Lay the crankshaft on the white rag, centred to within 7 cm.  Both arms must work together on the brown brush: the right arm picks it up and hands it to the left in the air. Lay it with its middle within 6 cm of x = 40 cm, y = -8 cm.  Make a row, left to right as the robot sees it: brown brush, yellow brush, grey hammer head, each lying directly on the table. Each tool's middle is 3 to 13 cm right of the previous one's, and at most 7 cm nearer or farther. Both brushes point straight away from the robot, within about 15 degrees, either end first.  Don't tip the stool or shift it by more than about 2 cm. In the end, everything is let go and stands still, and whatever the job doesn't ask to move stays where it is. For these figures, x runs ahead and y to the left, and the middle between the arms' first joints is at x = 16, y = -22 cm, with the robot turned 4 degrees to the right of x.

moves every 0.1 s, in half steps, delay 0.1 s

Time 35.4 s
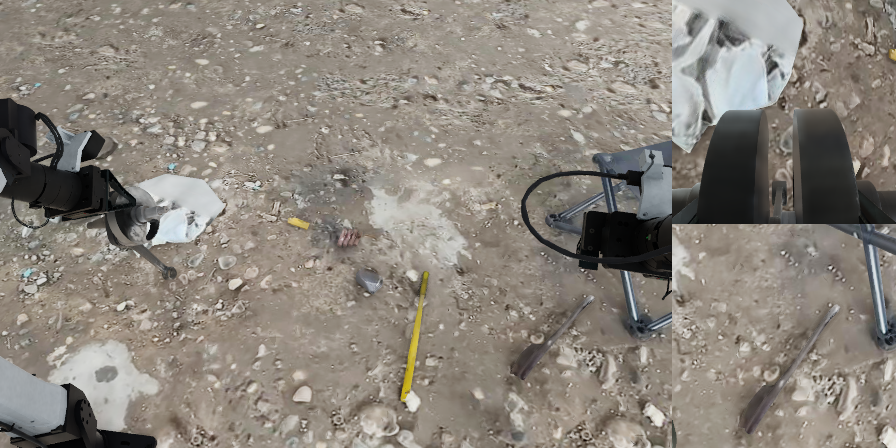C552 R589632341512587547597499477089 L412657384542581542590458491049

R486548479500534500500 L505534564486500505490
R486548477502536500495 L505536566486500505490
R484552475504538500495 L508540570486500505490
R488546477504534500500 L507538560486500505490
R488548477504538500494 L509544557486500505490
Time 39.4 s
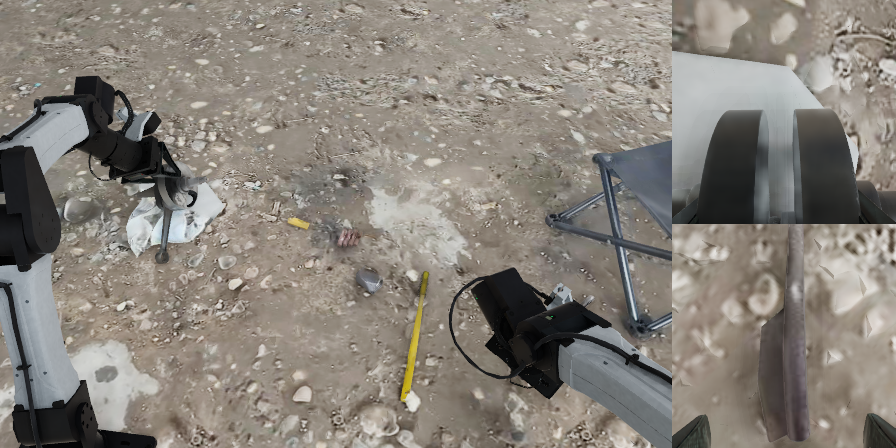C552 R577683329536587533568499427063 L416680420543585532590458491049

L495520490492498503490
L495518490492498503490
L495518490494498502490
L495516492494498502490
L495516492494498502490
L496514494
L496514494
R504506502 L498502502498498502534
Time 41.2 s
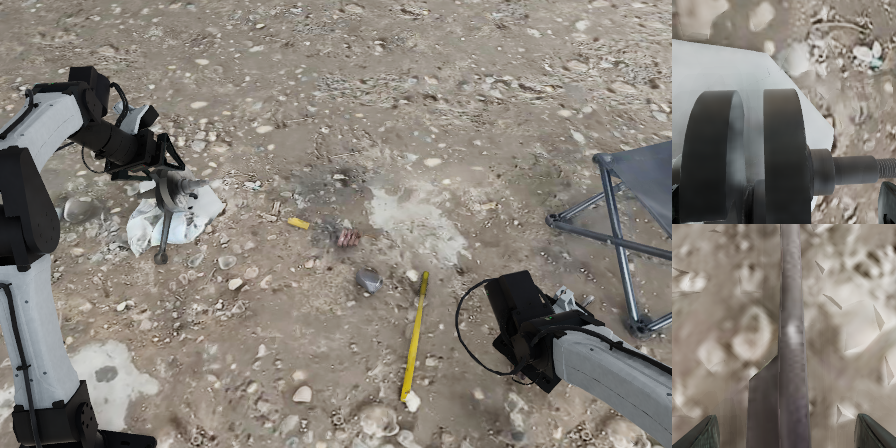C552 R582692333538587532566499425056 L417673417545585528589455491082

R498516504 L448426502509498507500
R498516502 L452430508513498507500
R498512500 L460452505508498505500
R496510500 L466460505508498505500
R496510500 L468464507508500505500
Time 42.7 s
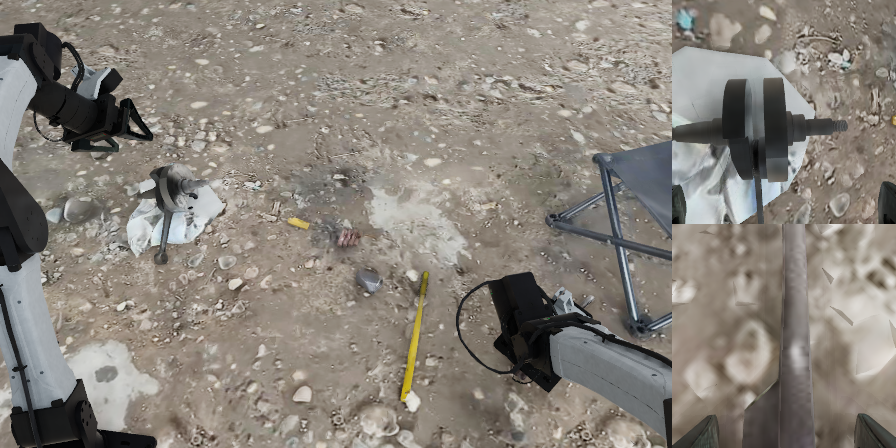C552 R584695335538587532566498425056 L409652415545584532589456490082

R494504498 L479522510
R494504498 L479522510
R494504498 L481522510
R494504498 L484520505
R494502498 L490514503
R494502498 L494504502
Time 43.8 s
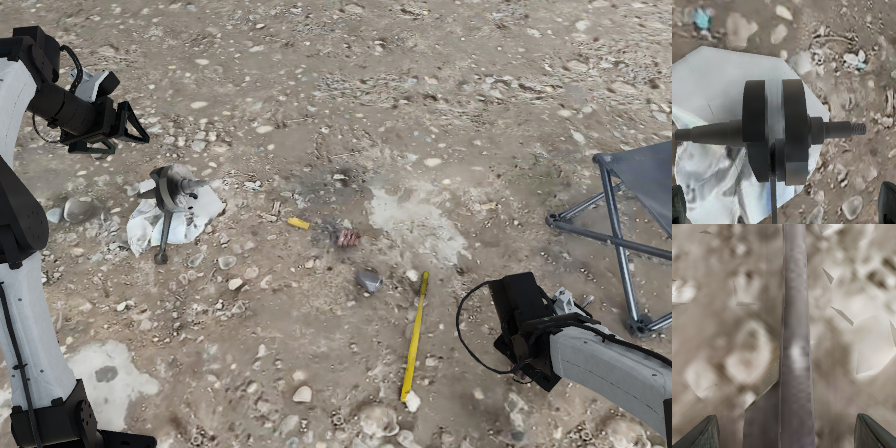C552 R584695335538587532566498425056 L406655416543585531590458491082

R494504498
R494502498500500504460
R494502498498500504460
R498502496498500502466
R498502496498500502472
R498502498498500502472
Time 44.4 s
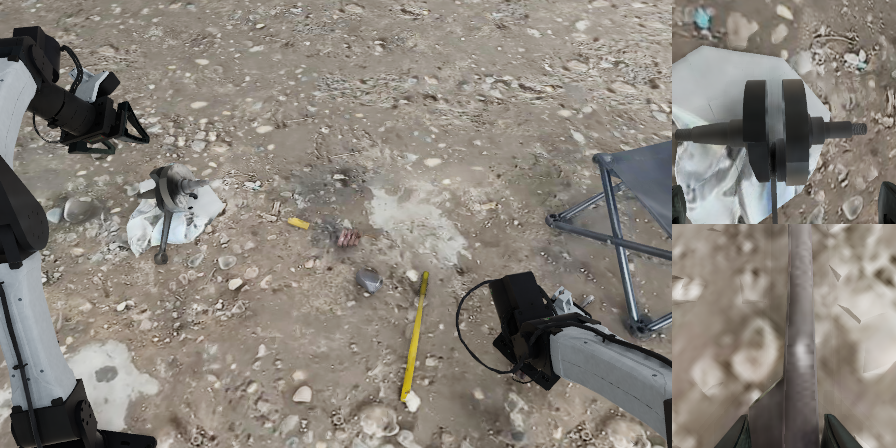C552 R583696335537587533567499425030 L406655416543585531590458491082

R498502498500500500472
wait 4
R498472498 L519500490500500502500
R496444498 L537502481498500504500
R485416509 L557504461495498506500
R473394536516498503490 L572486452497498510500
R470384547522498502490 L578466450501498512500
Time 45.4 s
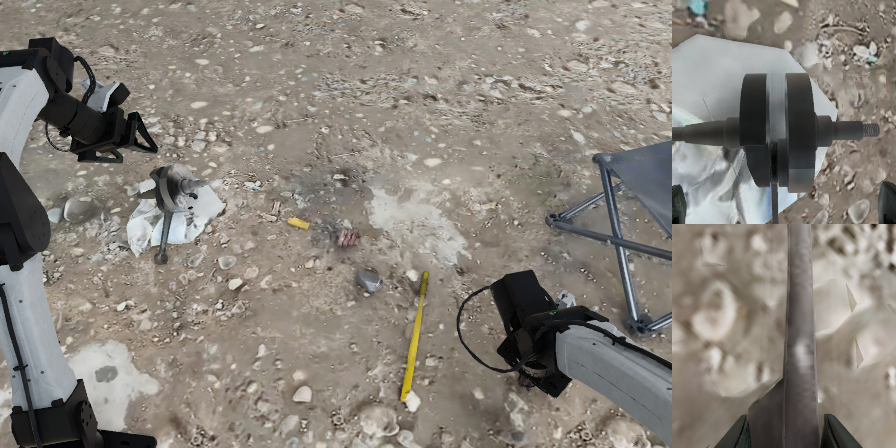C552 R582689330536590524568493427030 L412660414541587528591460492082

R452400546524494500490 L572466450501496512494
R433422542524488498490 L566476450499494512494
R425436538524488496490 L564486449497494512500
R425448536524488494490 L564488449497494512500
R423458538524490494490 L562486451499492512500
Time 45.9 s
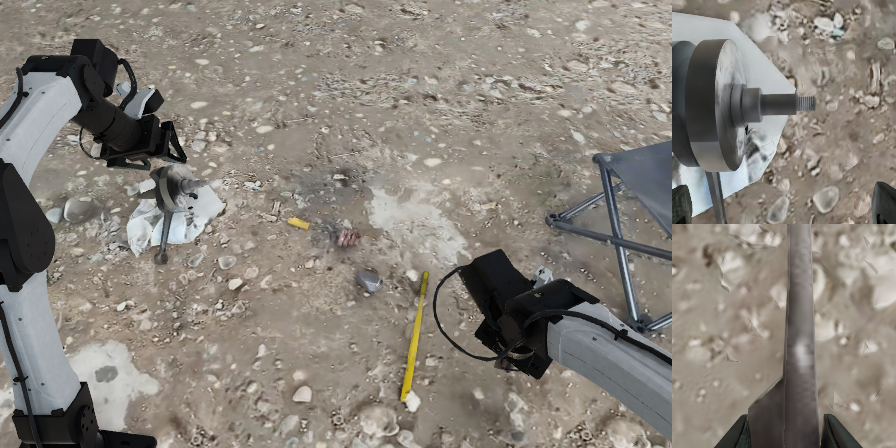C552 R567679333530590532576497436030 L426659407534590527594467491077

R421462537524490494490 L562484451499492512500
R449464534524496494490 L539482461501492508500
R447462534524494494490 L539484461501492508494
R437462537524492494490 L545486458501492510494
R417462539524486496490 L554488453499492512500
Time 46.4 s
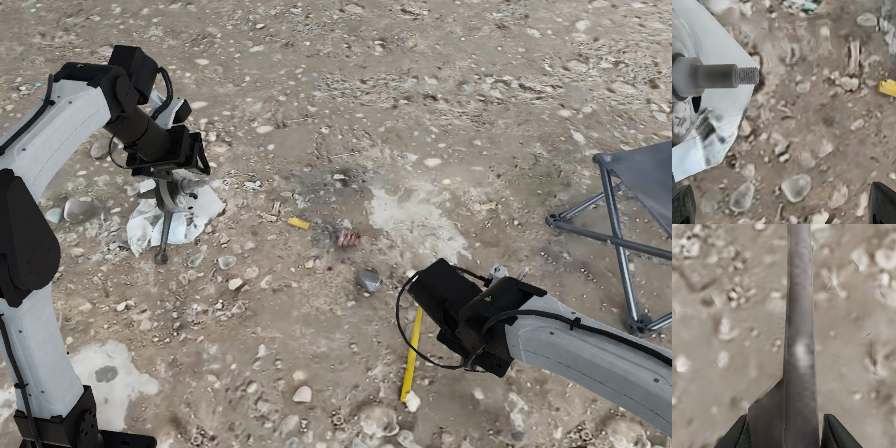C552 R553679334528588538583497444030 L436660401528592525596473493071

R443464535524492496490 L543484462501494508500
R441462535524492498490 L539484461501492508500
R429462536524488498490 L543486456501492510500
R409462537526484498490 L552486452501492512500
R435464535524490498490 L539484459501494508500
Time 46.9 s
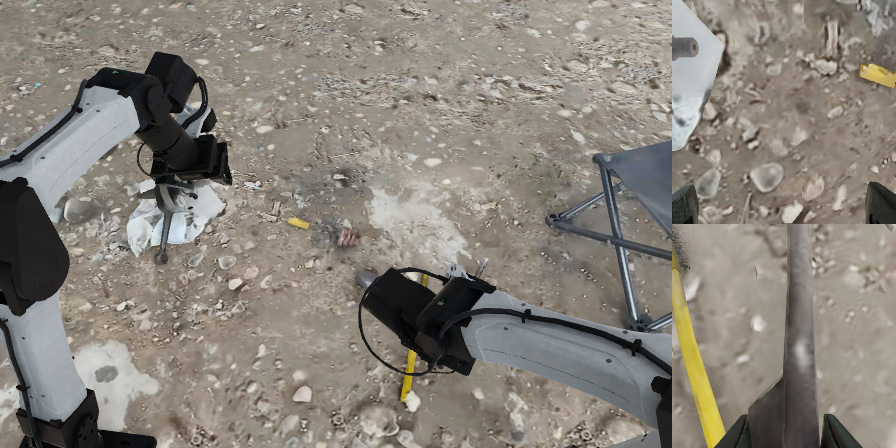C552 R540679335526587542589496454030 L449660396523594524597478492071

R433464538524490500490 L535486457501492510494
R423462538524488500490 L536486455499492512494
R403464538526482502490 L546488450499492512500
R427464534524488502490 L537484461501494508500
R429464534524488500490 L535484467503492508500
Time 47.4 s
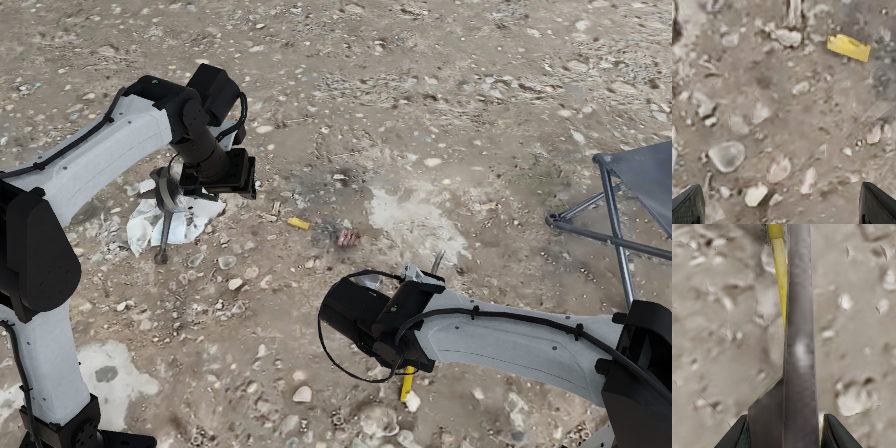C552 R526680336521585548593498463030 L459661389518596522598483492066

R421462535524486500490 L539484467501492510500
R402464534524480500490 L551484464501492512500
R426464532522486500490 L540490473503494510500
R426462532522484500490 L538502473501492510494
R416462533522482500490 L540504471499492512494
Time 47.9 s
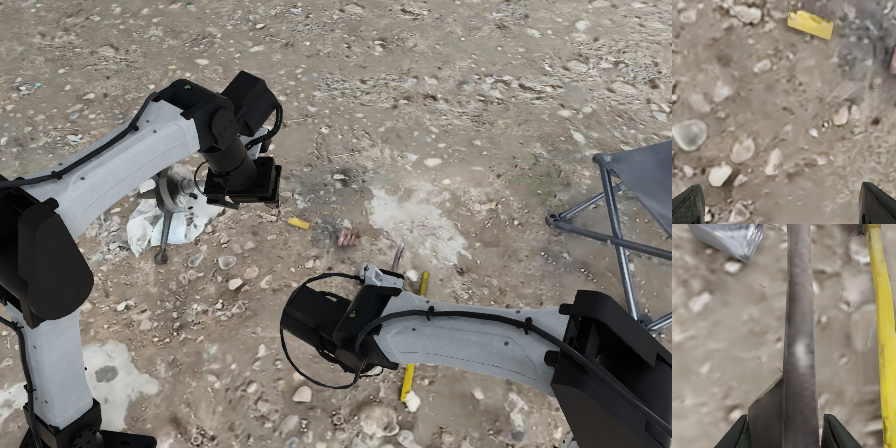C552 R513680338517584552596498471030 L468659383514596522599487493063

R398462532524478500490 L551504466497492514500
R424464528522484498490 L540500473499494510500
R428464528522484498490 L536500477501492510500
R426462530522484500490 L532498477501492510500
R420462529522482500490 L534498477503492510500
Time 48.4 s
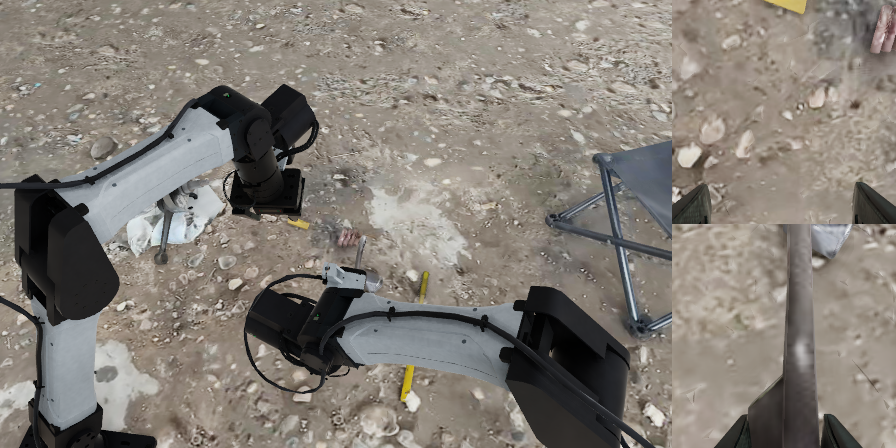C552 R499680339511582556598499482030 L477660379508598520600493495060

R428462526520484500490 L534500475501494510500
R442462525520488500490 L524500480501494508500
R450462524520490500490 L517498487503494508495
R454464524520492500490 L511498487503494508495
R456464524520492500490 L511498487503496508500
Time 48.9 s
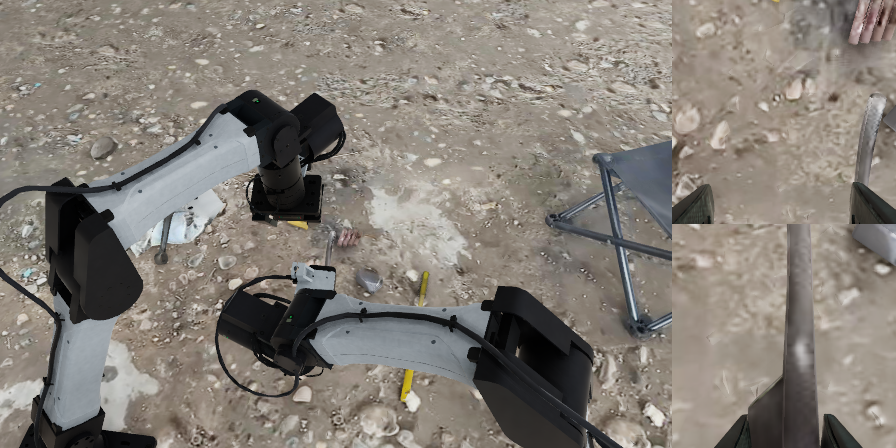C552 R490680340508581558599498490030 L484661376505598520600496496056

R460464523520492502490 L509498487502496506500
R462462521518494503490 L509500487500496506500
R462462521518494503490 L507498487500498506500
R462462521518494503490 L509498487500498506500
R469464519518494501490 L507500487502498506500
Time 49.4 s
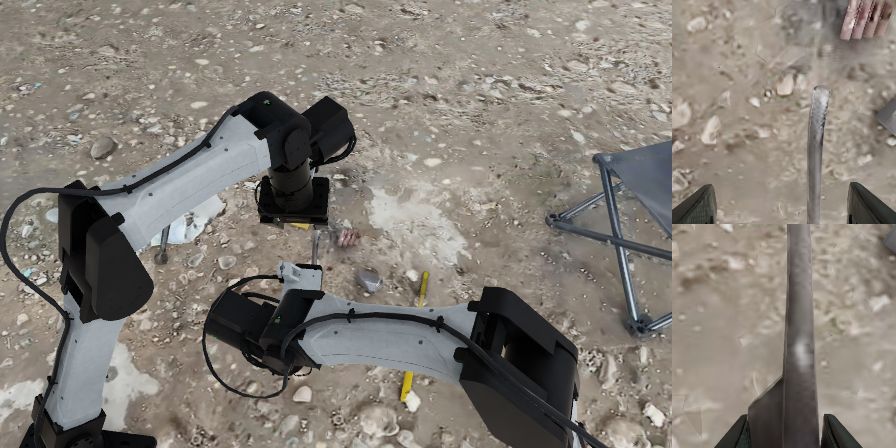C552 R486680341505581559600498494030 L486661374504598519600497496056

R474464520518496501490 L503500490502498506500
R478464520518498503490 L499498490502498506500
R478464520518498503490 L495498492502498506500
R480464520518500503490 L497498492502498506500
R480464520518500503490 L497498492500498506500
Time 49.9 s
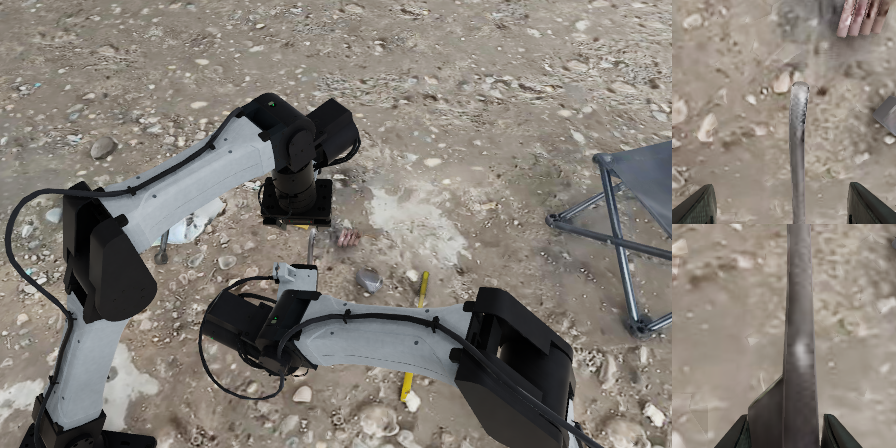C552 R485679341505580560600498495029 L487661374503598520600498497056

R485468515514500503490 L498498494
R493480513510500501490
R499488508506500500490
R498492504
R498496502
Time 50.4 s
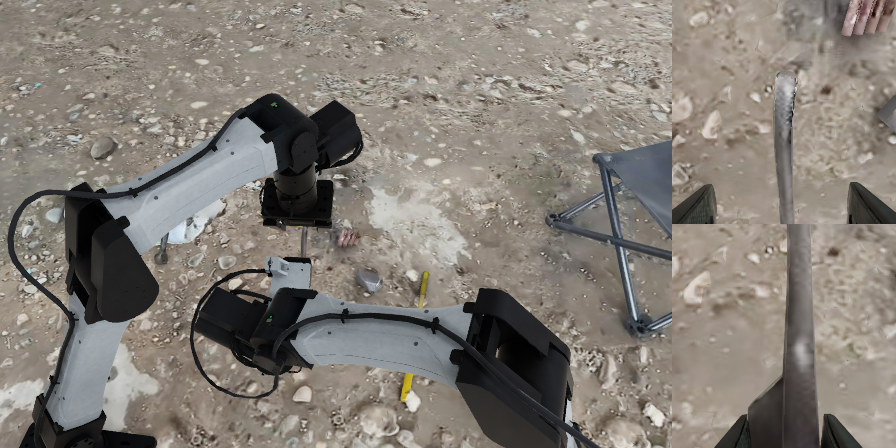C552 R483675343504576565600499495029 L486661373501598520600500497056

hold
hold
hold
L502518496500500500495
L501534492500500500495
L497546486498500500491
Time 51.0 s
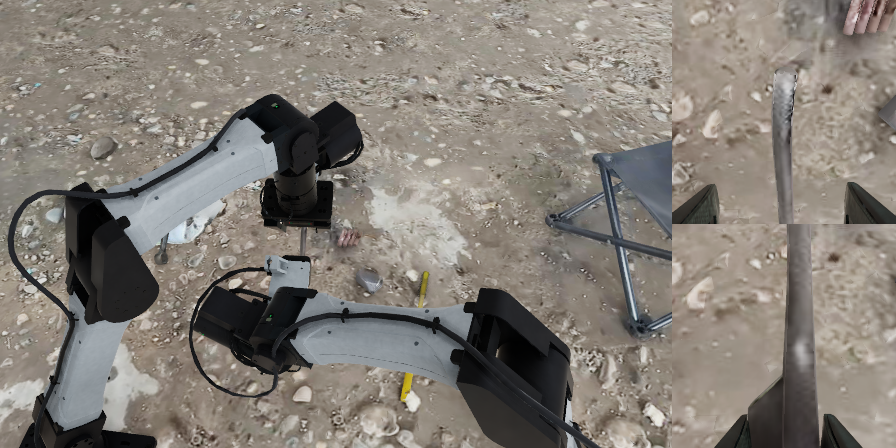C552 R483675344504575566600499495029 L487664373500598520600500497051

L493538485500500500493
L493518487
L493500489504500496500
L495490490505500494495
L495486492505500494495
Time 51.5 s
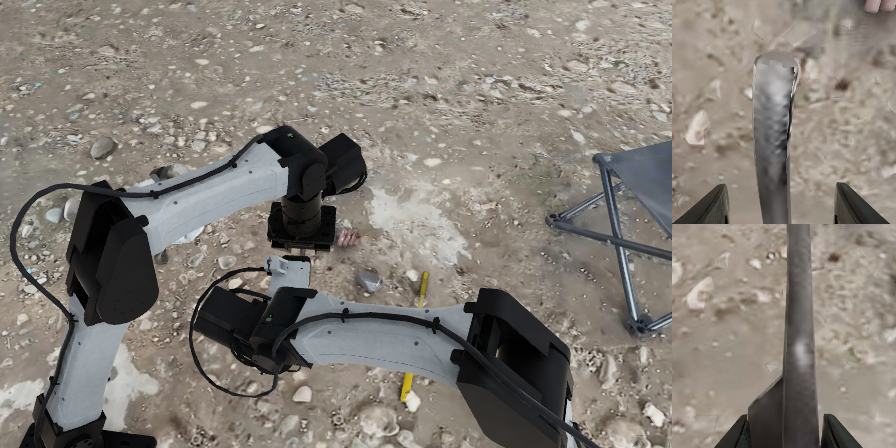C552 R483675344504575566600499495029 L487674371498598517600503497043

L495488492505500494500
L495492492505500494500
L495492492505498494500
L493486493505498494500
L496478494505500494500
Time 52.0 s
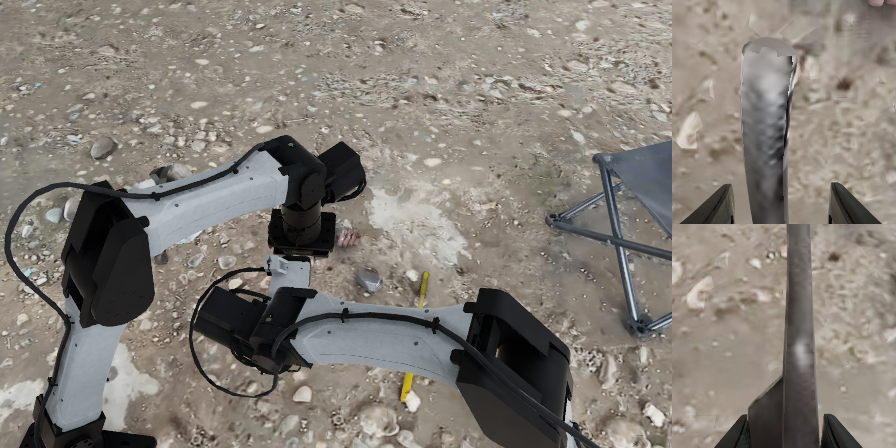C552 R483675343504576565600499495029 L487677370498598517600503497041

L496474496505500494500
L496472498505500494500
L496474498505500494500
L496474498505500494500
L498478498505500494500
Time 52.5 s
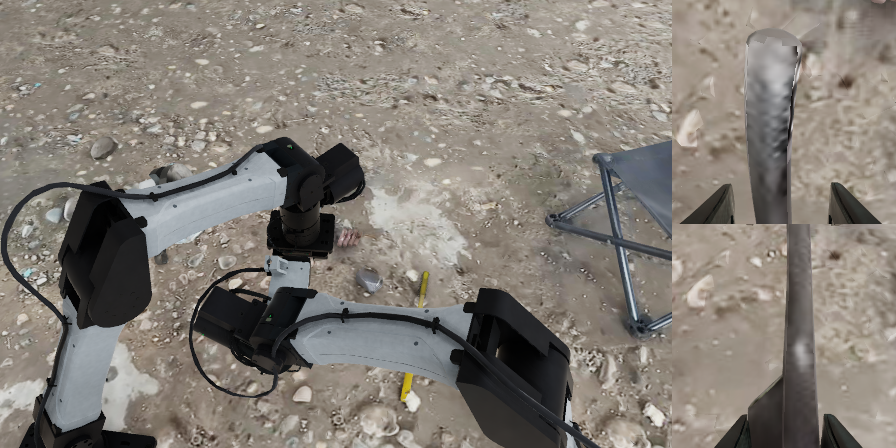C552 R483675343504576565600499495029 L486675370499598519600501497041

L498488498
hold
L498506498
hold
hold
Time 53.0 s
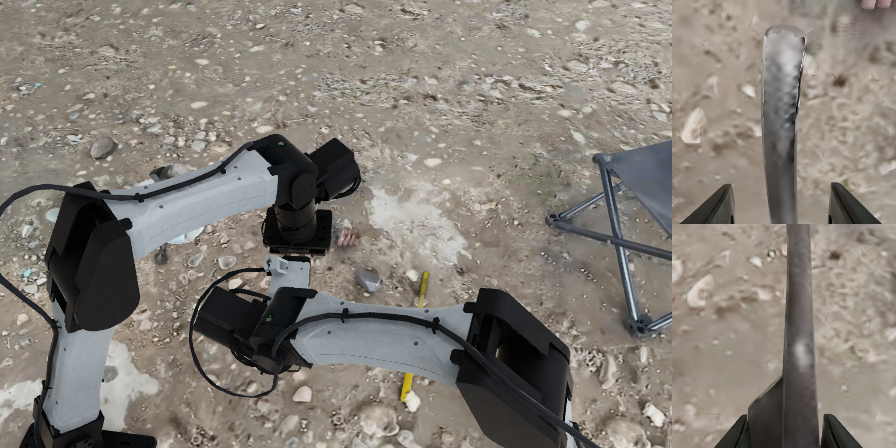C552 R483675343504576565600499495029 L486674370501598520600500497041

hold
hold
L500500500498500502460
L500500500498500502460
L500500502500500500485
L500500504500500500488
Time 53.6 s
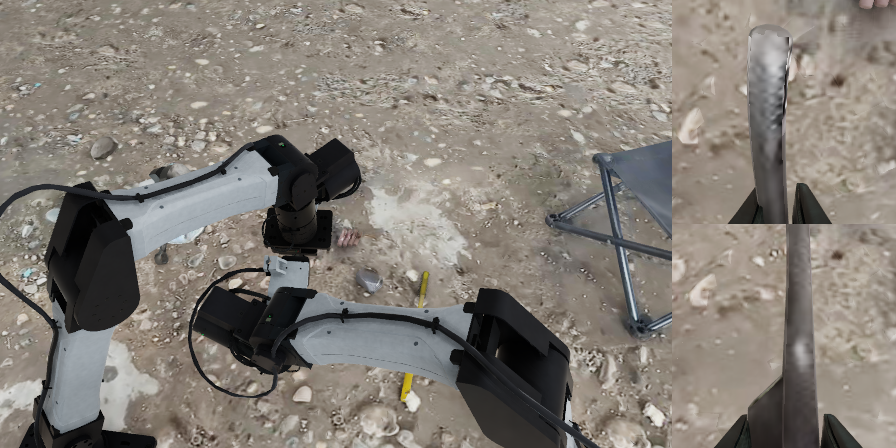C552 R482675343503576565600499496030 L486674370501598520600499497013

L498500502500500502488
L498500502500500502488
hold
hold
hold
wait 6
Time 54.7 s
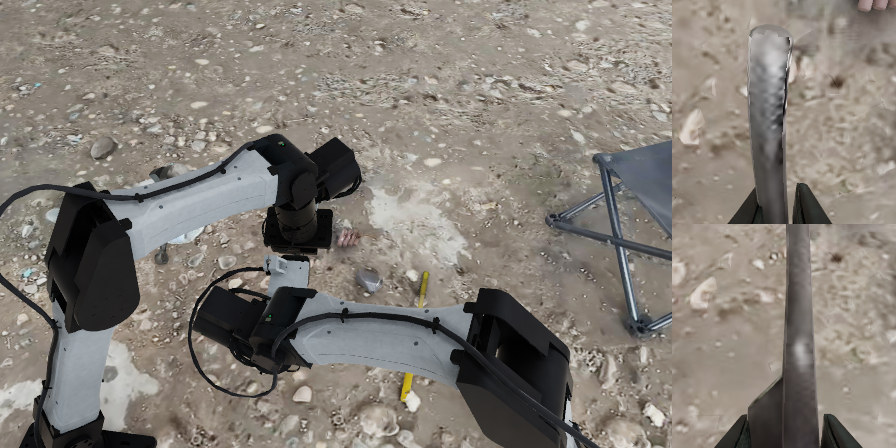C552 R482675344503575566600499495029 L486673370501598521600499497013

R502504498
R502504498
R502502498
R502502498
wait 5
R502502500500500500528
R500500500500500500528
R502502500500500500522
L502500496
R501482486 L504498496
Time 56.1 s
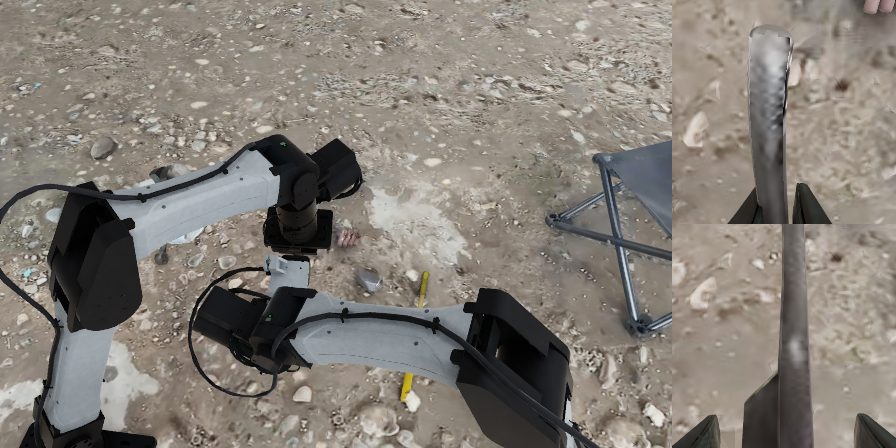C552 R482675344503575566600500495056 L486674370500598521600501497013

R502460474 L502498496
R505436463 L502498496
R503408462505500512500 L504498496
R504402470507500515500
R529414486507502517500 L482506495498500500490
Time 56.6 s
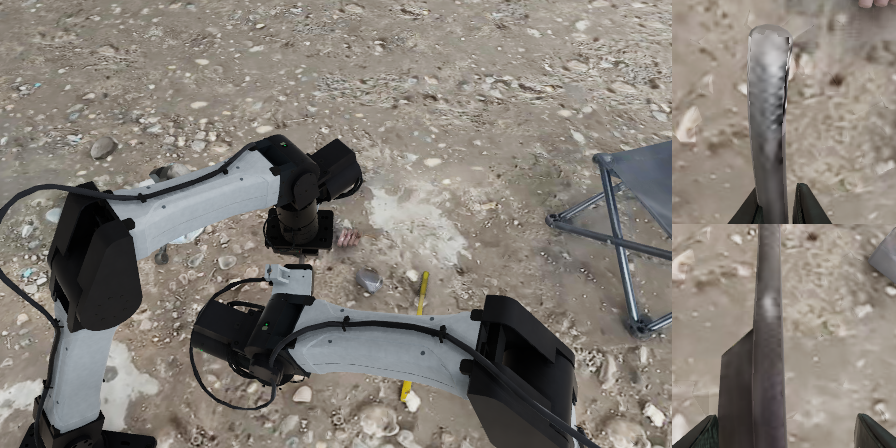C552 R487670336508577563600493496056 L487674370501598520600499498013

R548436498507504515500 L467512489494500500490
R568462500505502510500 L458518481490500501490
R575482504500504506500 L446512478490500497490
R581490509496506504500 L436504475487500491490
R577494508496504504500 L435504471487500491490
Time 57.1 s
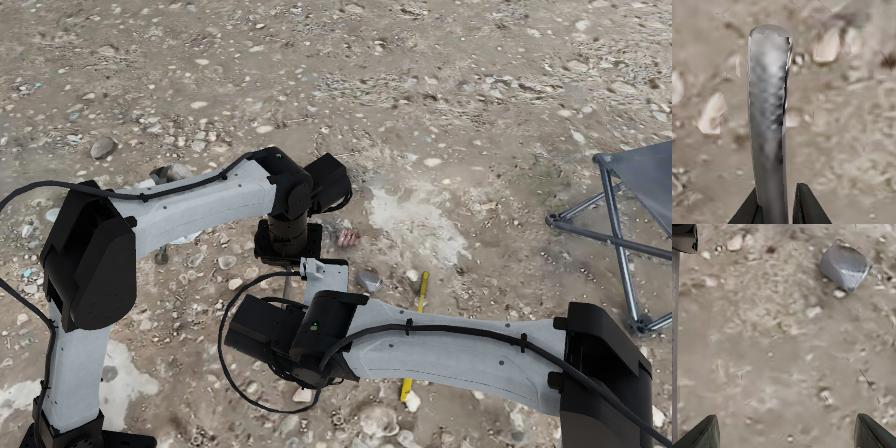C552 R500664335507577563600497493056 L477681366495599513600505497013

R575498506493506507500 L437510471485500491490
R576504502488506505500 L441518467485500491490
R570508502488508505500 L445520466485500491490
R568516500487508507500 L454524472487500491490
R570522500483510507500 L464528477489500489490
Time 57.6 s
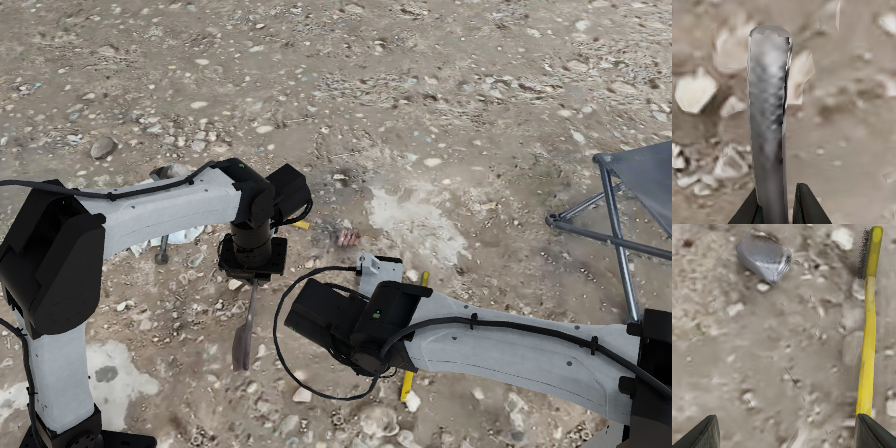C552 R517667335510582557599498485056 L464687361495600504600505498013

R566522501483510507500 L470528478489500491490
R554528500485510507500 L480526482491500491490
R542530499487506507500 L491522489497500490490
R534530499489504507500 L497518490499500490490
R528524500491502507500 L495516490497500492490
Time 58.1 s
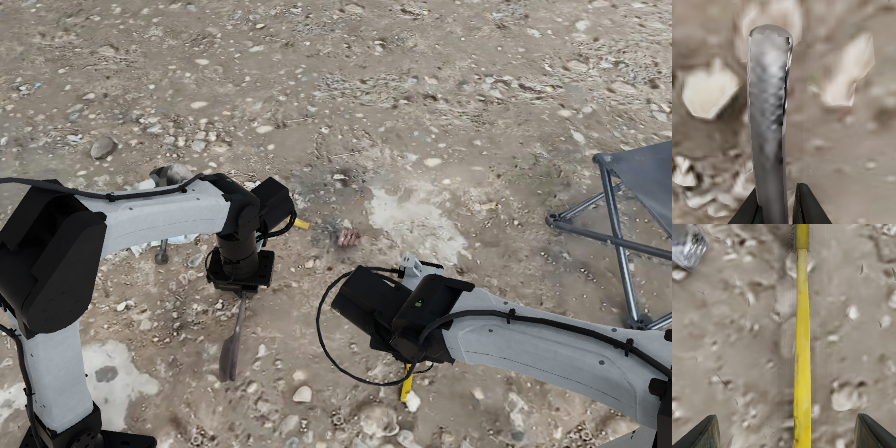C552 R530675335514588546597497475056 L460694359496600500600504497013

R520514500494500504500 L497510490497498492490
R510514501 L497512492497498492490
R500512502 L497514492498498494490
R500512502 L497516492496498494490
R500512502 L497516492496496494490
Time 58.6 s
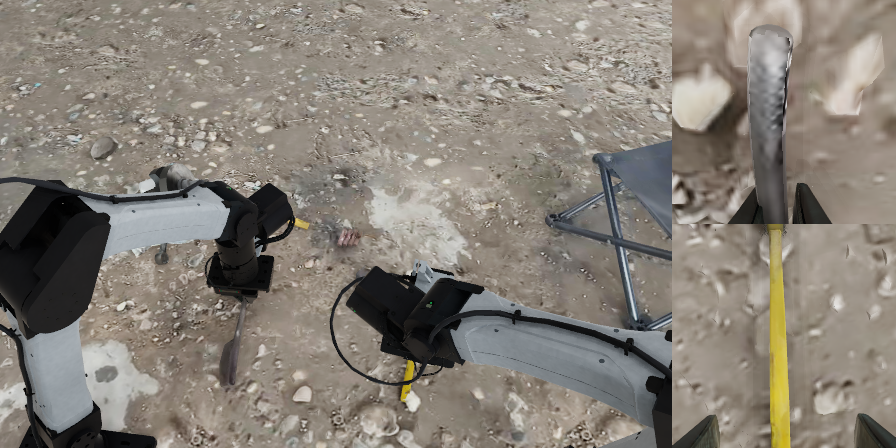C552 R532679335513589543597498474056 L460696359497600501600503496013

R500514504 L495520490496496496490
R500514504 L493524489494496496490
R500514504 L493522489494496496490
R502510502 L495520488494498496490
R500506504 L495516488494498498490
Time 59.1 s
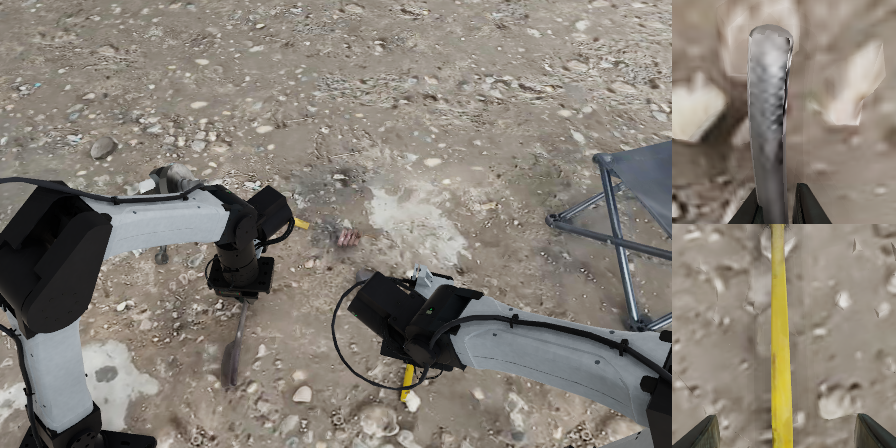C552 R532681335512589544597499474056 L461698359498600502600502496013

R500504504 L495516488492498499490
R500504504 L495516488492496499490
R500504504 L495514488494496496490
R500504504 L495510490494498496490
R500504502 L495508490
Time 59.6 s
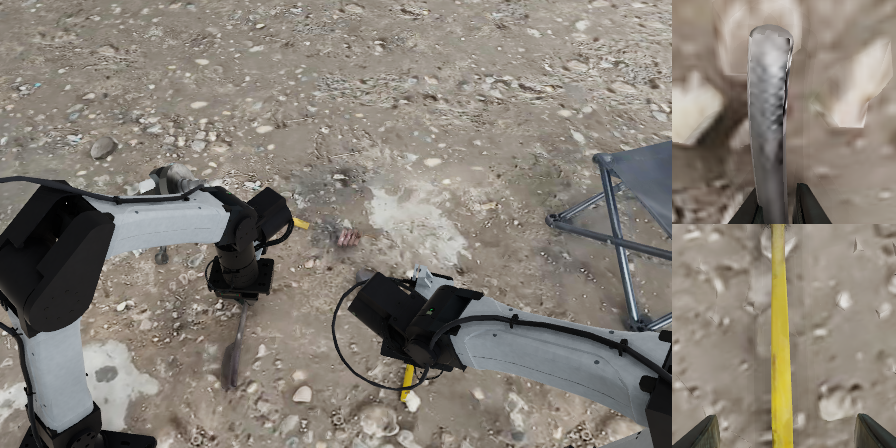C552 R532681335512589544597499475056 L461698359499600500600501497013

L495508492
L495508492
L495508492
L495508492
L495508492
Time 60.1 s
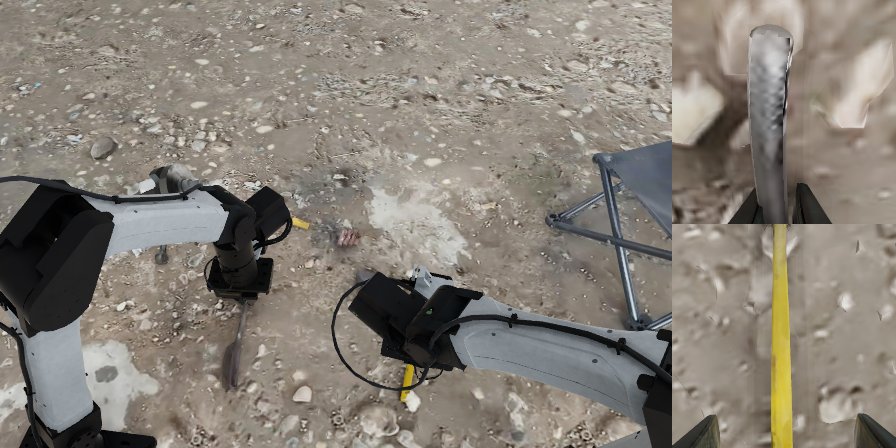C552 R532682335512589544597499475056 L461698359500600500600500497013

R500504502 L498504494498500502530
R502510504 L500500498498500500530
R502516506 L500500498500500500521
R503520508
R503522508498500500494 L500472500
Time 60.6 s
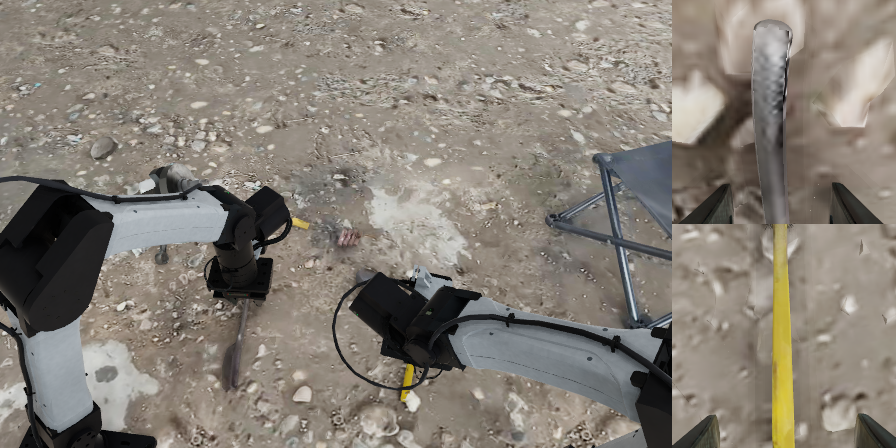C552 R532684337512589544597500475056 L460698359500600500600500497041

R505522508498500500494 L500444500
R502520506498498500494 L502416504
R502518504 L509392517509500493500
R502516504 L510382519513500491500
R502514504 L487394511517500489500
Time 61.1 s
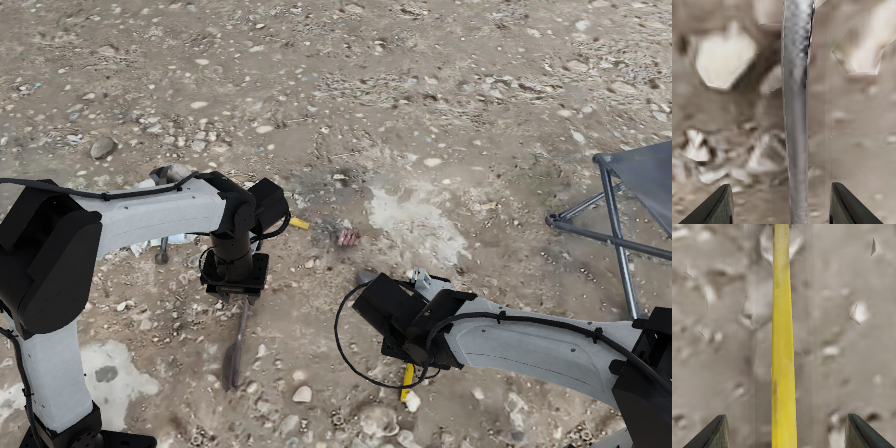C552 R533688338511589543597500475048 L458688356496600495600504497041

R500516504 L460414501519500490500
R500516504 L441428489520500494500
R502516504500500498495 L426444476516502499500
R502514504500500498495 L420454472516502501500
R502514506 L414458473516502503500
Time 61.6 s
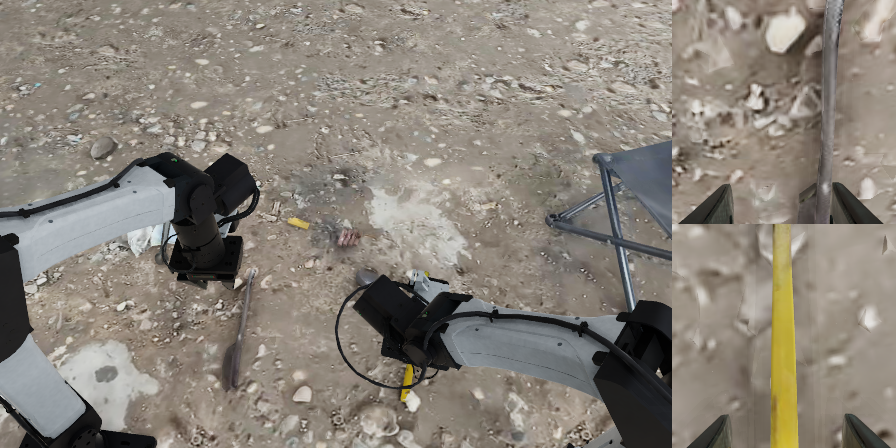C552 R533692339511589543597500475044 L449676354502600503600498499041

R502512506 L416460473516504503500
R502512506 L422464476516504503500
R502510504 L432470479514504505500
R502508502 L444474482512504505500
R502506502 L457480487508504505500
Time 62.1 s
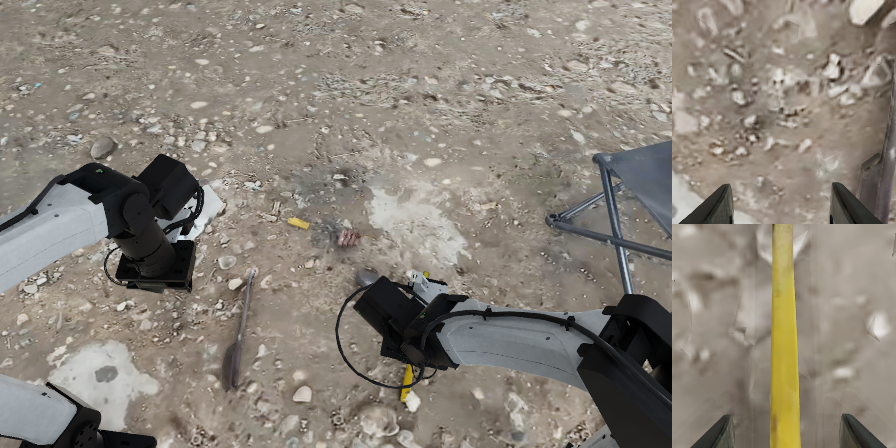C552 R533694340512589543597499475044 L435670349503599511600497499042

R500504502 L461482489508504505500
R500504502 L465484491508504503500
L469484490506504504500
R500504502 L471484490506502504500
L475486490506502504500
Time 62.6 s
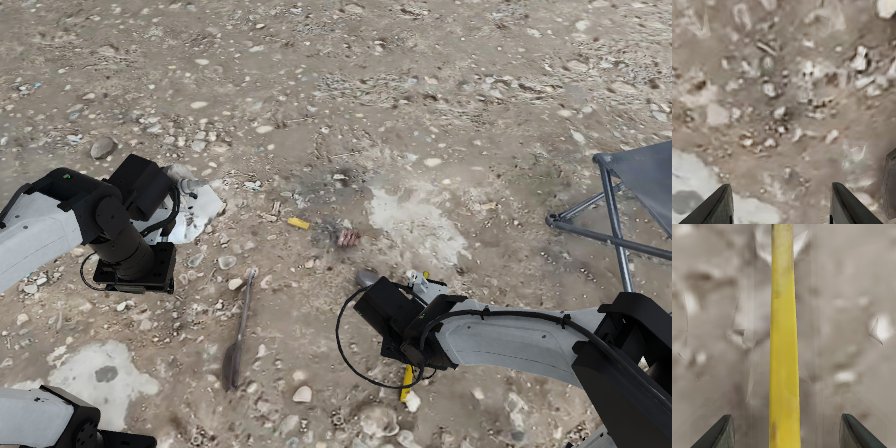C552 R533695341512589543597499475044 L430668348503599513600497498042

R502504500 L475486490506502504500
R502504500 L475486490506502504500
L479490492504502504500
L483492493504502504500
L488492495
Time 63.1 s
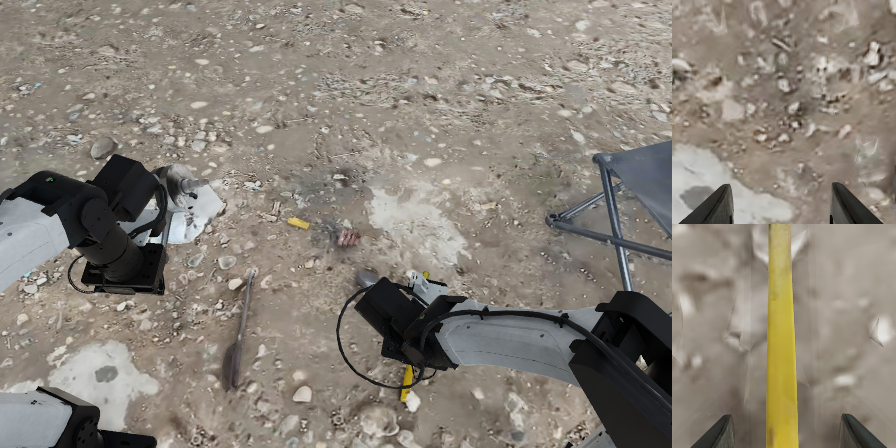C552 R533696341512589543597499475044 L427668347503599515600497497042

L490492495
L492492495
L490492495
L492494497
L494496498
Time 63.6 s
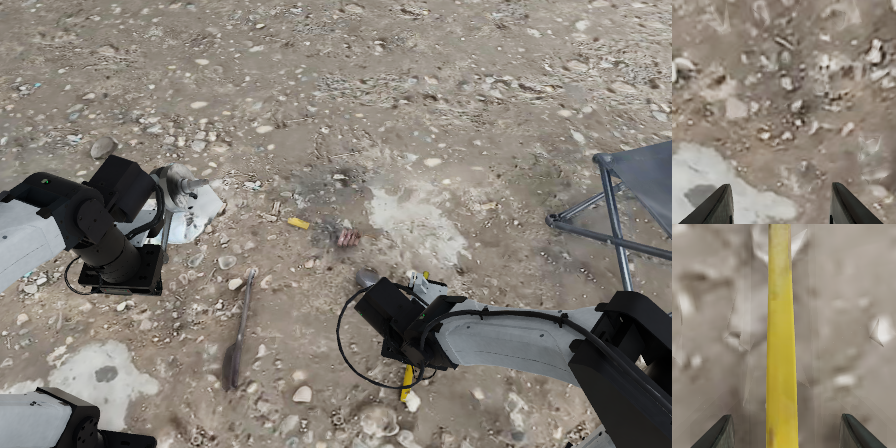C552 R533696341512589543597499475044 L426667347503599516600498497042

L496500498
hold
hold
hold
hold
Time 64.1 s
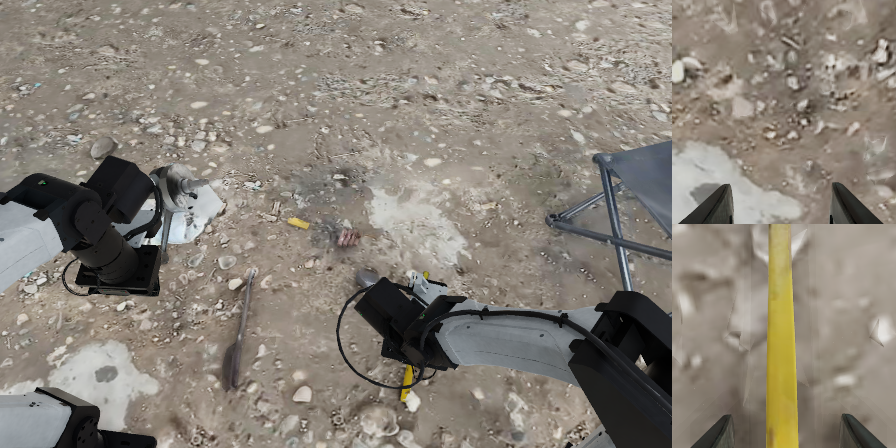C552 R533696341512589543597499475044 L426667346502599516600499497042

R500500500500498500460
R500500500500498500460
R500500500500500500481
R500500500500500500491
R500500500500500500491
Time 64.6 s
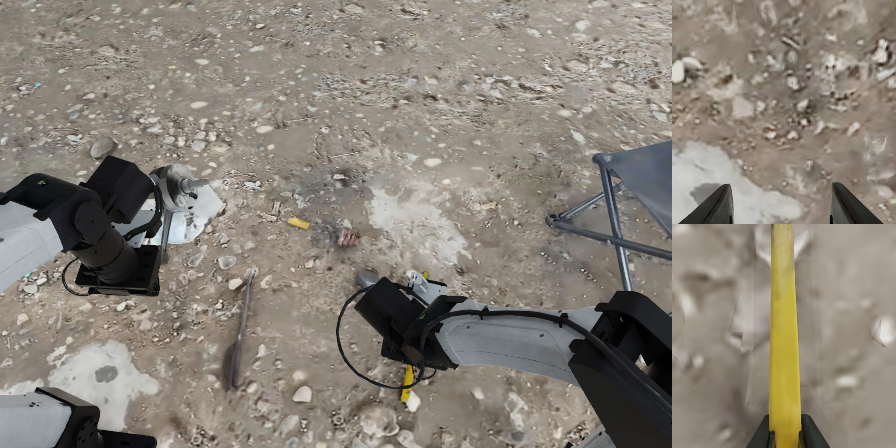C552 R533696341512589543597499476011 L426667346502599516600499497042

R500500500500500500491
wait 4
R496468500
R494436500
R460400507502498504491
R419370521511496511491
R392394527513494515491
R389430521513494515491
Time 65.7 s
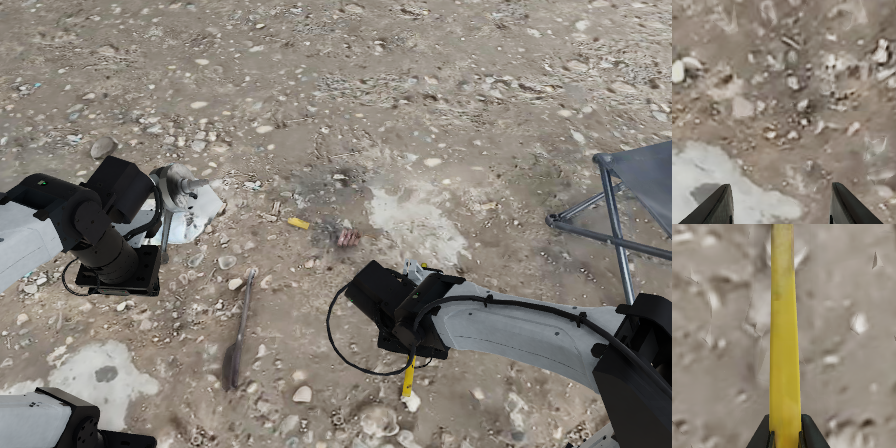C552 R527681341512590542598496479011 L426667346502599516600499497042

R399468512507494507491
R428482506
R422480508506498504491
R415478511506498505491
R401480512508494505491
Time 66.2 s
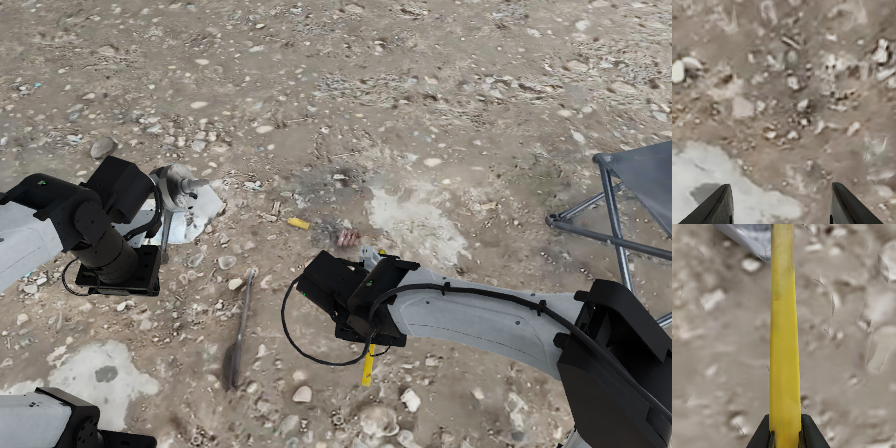C552 R511680342509590542599497485011 L426667346502599516600499497042

R424480508508496505491
R424480508506496504491
R416478509506496504491
R400480510508494505491
R422482504508496503491
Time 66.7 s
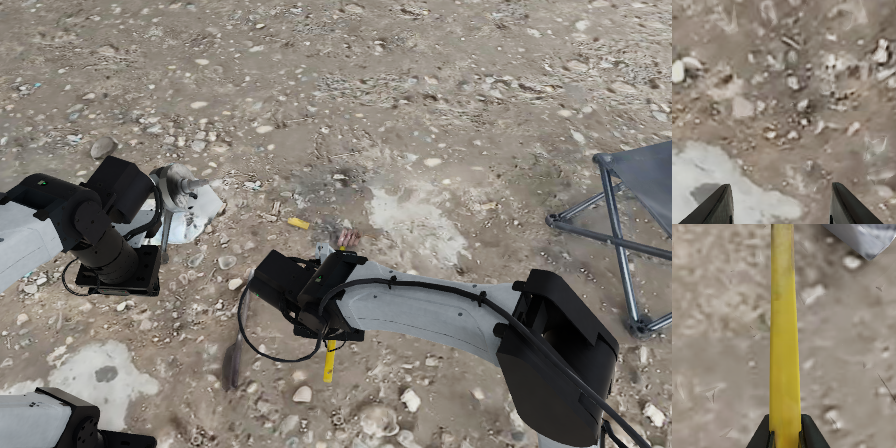C552 R495680343506590542600498490011 L426667346502599516600499497042

R422484506508496503491
R416486509508496503491
R404490510508496505491
R418512505506496504491
R436526503506498504491
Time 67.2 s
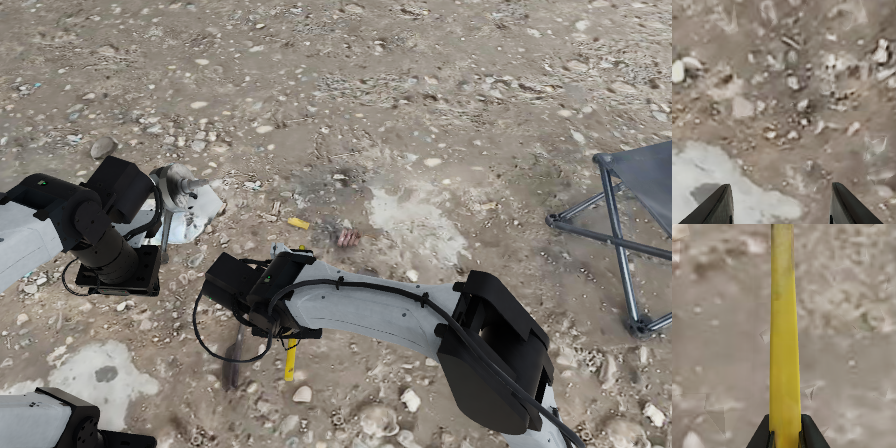C552 R480682344503590543600499495011 L426667346502599516600499497042

R458526501506500504491
R468524503506500504491
R474516502508500505491
R480516500506502504491
R490520497
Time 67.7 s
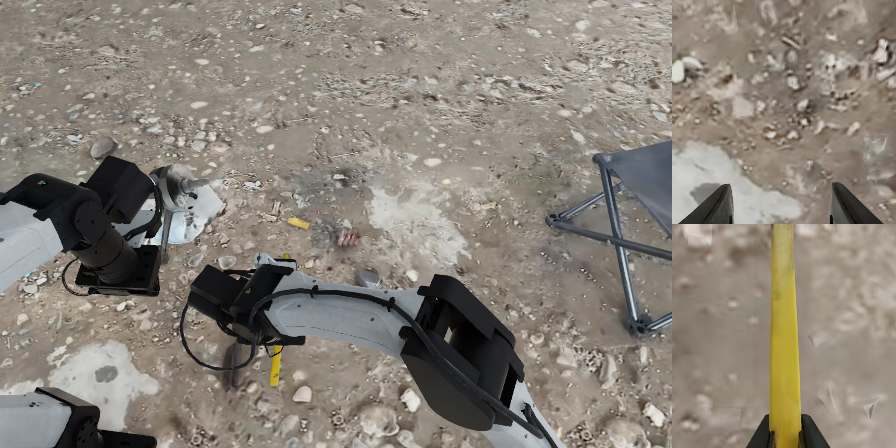C552 R475689345502590543600500496011 L426667346502599516600499497042

R496524494
R495518492
R498516494
R496516494
R496520494
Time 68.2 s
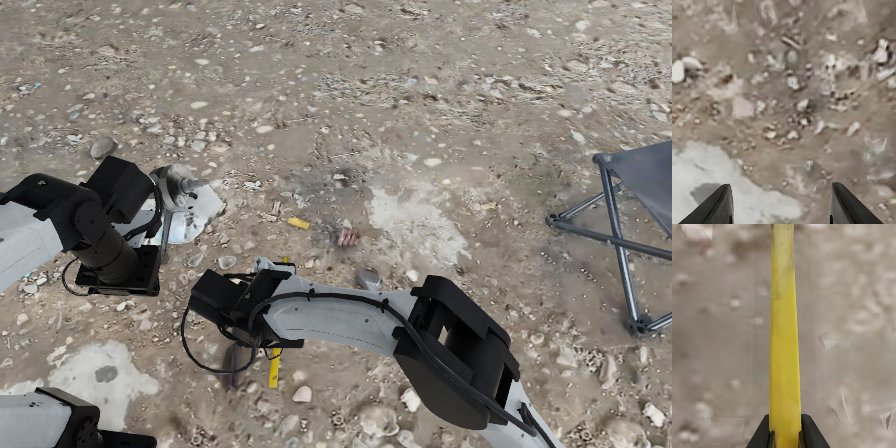C552 R475692345502590543600500496011 L426667346502599516600499497042

R497524492
R497518492
R497510492
R496504494
R496504494
